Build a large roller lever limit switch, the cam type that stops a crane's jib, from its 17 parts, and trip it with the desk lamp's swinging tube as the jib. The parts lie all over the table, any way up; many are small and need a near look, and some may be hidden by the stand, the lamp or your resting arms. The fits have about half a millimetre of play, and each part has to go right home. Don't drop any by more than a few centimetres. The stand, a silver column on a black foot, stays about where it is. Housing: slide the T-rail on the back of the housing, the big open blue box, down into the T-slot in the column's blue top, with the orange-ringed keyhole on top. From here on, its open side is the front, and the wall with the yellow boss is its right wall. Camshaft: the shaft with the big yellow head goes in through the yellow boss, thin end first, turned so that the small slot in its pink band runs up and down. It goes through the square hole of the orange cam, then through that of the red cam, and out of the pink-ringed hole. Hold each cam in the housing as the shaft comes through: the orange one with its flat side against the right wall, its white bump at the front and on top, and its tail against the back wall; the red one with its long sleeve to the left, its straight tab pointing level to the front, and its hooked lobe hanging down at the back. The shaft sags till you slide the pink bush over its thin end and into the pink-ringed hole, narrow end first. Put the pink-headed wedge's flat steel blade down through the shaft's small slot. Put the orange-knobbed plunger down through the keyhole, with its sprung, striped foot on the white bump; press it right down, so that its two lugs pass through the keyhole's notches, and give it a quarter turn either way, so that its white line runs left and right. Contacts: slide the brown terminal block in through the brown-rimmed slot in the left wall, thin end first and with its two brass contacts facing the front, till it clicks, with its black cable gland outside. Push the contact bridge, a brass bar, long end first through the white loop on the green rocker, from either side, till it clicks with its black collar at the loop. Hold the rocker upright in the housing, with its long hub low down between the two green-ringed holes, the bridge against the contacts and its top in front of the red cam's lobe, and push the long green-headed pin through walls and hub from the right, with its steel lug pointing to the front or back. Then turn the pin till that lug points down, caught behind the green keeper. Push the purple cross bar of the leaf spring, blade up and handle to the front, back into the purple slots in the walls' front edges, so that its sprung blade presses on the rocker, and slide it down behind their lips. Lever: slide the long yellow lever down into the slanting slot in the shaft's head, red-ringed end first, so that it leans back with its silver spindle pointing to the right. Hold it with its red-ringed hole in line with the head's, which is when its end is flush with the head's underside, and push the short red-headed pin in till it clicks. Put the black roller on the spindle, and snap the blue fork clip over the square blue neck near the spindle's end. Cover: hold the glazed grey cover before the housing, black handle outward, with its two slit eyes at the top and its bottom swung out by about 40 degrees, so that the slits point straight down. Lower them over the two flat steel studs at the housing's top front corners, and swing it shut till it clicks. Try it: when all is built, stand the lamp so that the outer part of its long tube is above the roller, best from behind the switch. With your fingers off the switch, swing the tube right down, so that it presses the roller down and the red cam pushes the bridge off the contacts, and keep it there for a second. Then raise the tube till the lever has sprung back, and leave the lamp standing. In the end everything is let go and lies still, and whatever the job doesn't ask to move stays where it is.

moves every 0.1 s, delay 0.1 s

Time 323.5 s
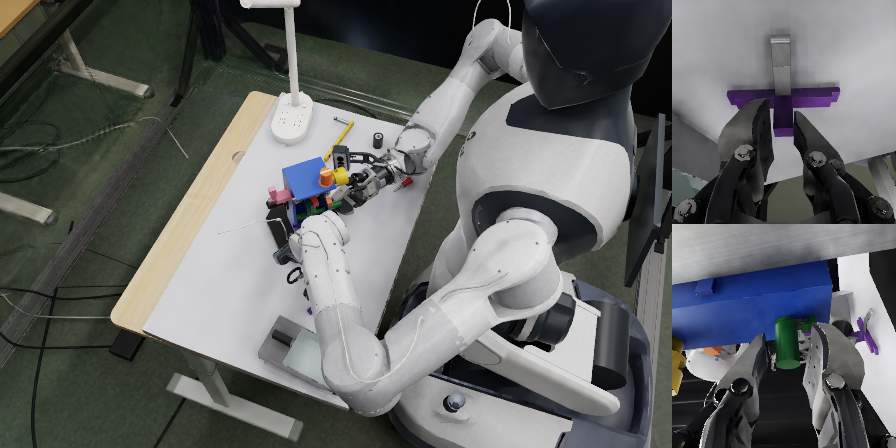C557 R499780442420501440510599488027e596741531 L495806394502600497575500566014e512721322

L499475501
L498481501e496484498
L498492501e497488499
L499499498
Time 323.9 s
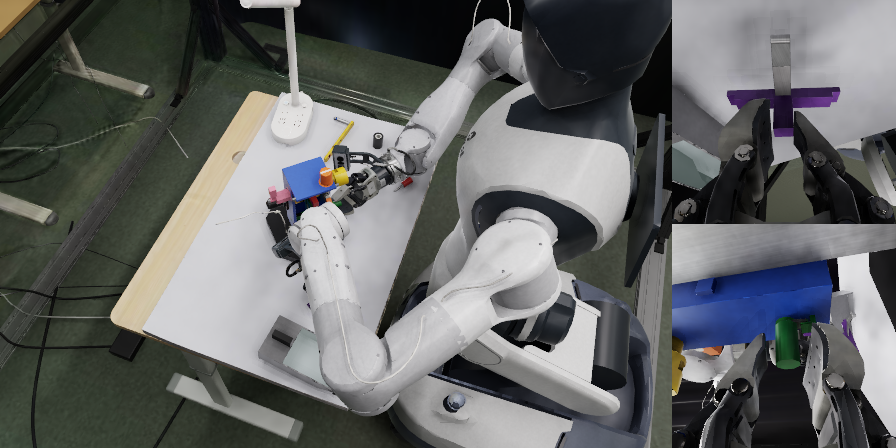C557 R499780442420501440510599488027e596741531 L494799394502600497575500566014e511717322

hold
hold
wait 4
R510500508 L497501502506501505490
R520499515 L494501504512502510490
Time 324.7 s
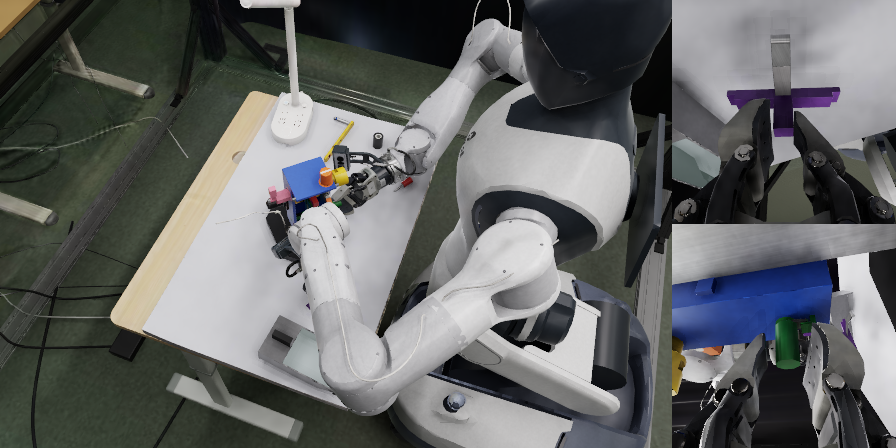C557 R500780443420501440510599488027e597741532 L493799395499600501575500566014e512716319

R516500511505497505540 L494502505514502511490
R508499502509493512540 L494503509514503511490
R502498501510493515530 L494503511514503511490
R500499501510494515511 L495502511514503511490
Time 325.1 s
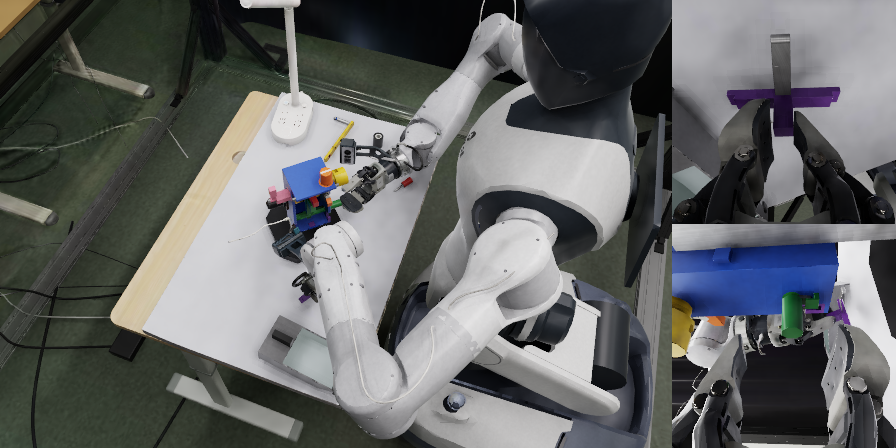C557 R505779445425496434496600499067e600739533 L490799399482596522578500563014e518715312

R501499500510495515500 L496500511514503511490
R501499500511496515500e501506497 L497499512514504510490
R500499501511497515500e503506497 L498497512514504510490
R499498502510498515500 L498497512514503510490
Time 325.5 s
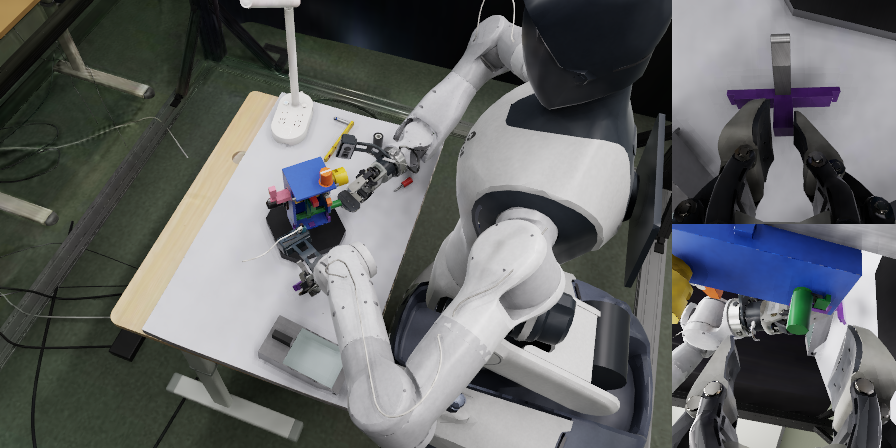C557 R505778445431492428476597511069e600740532 L487798404470587540580500559014e522716306

R500498501510499516500 L500496512515504510490
R501498500511499516500 L502495512514504509490
R501499500511500515500 L503494511514504509490
R500498501511500515500 L504493513515504509490
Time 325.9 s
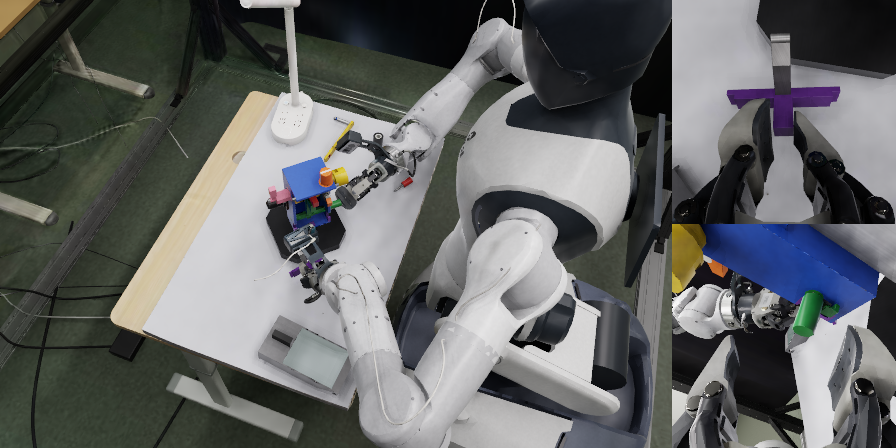C557 R506777444435488425455585525069e600742532 L486795410461570560583500555014e527716303

R500498500511501515500 L505493511514504509490
R500498500511502515500 L506492511514504509490
R501498500511502515500e507506498 L507490511515505509490
R501498500511503514500e508506498 L508490511515505508490
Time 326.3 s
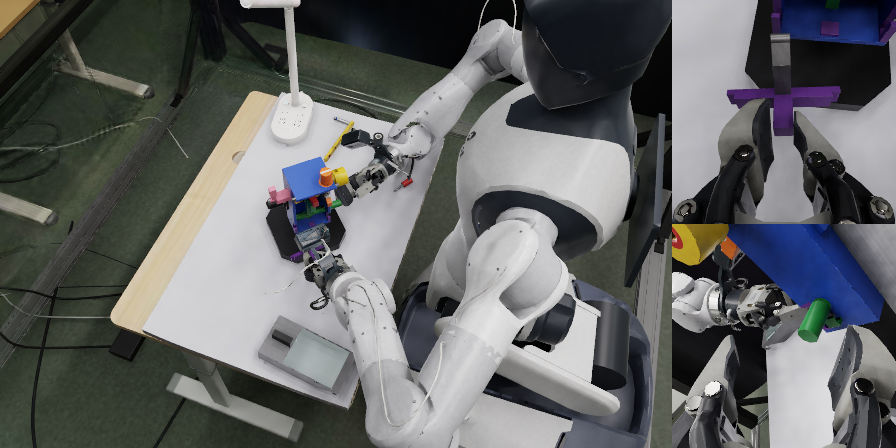C557 R507777444437486423438568539069e600742531 L488789415456549576587501550014e529718302

R500498502511504514500 L509490511515505507490
R501497500512503514500 L510489511515506507490
R501498500512504514500 L508490512515506507490
R501497500510504513500 L505492513513505506490e503519506
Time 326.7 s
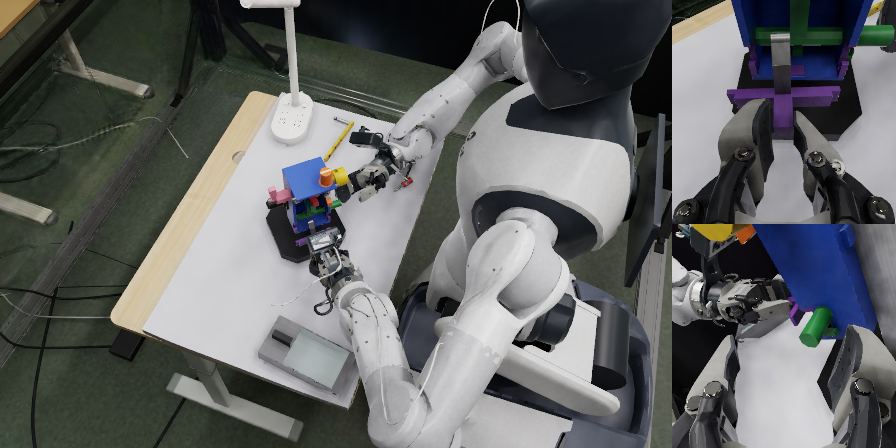C557 R507776444436487424427542554069e603744531 L491783421459521589591501542014e530722302

R502498500506503508500 L503496509508503504490e503515505
R501498501507503508500 L498498508504501502490
R501499500508503509500 L497500509
R501498500507503508500 L497500510
